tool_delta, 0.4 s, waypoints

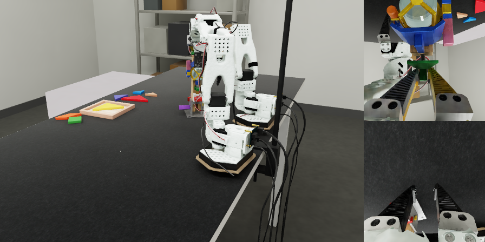R 108 266 1079, -1 100 -1, 98 1 -18, 17. L 33 133 968, -10 53 84, -100 -6 -8, 8. Camera 340, 0 35 94, 100 0 0

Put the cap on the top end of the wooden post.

R500500500500500500499 L509498504500501500492
